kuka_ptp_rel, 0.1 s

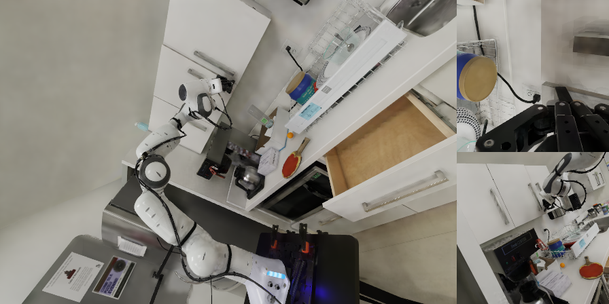R joints -15 17 13 -89 27 161 51, 833 -44 500, 83 16 -54, 52 11 84, 0. Camera -12 -769 512, 50 85 -16, 31 -34 -89

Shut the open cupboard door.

PTP_REL {A1 -1.50, A2 -2.03, A3 1.02, A4 -3.13, A5 3.67, A6 0.60, A7 -3.63}
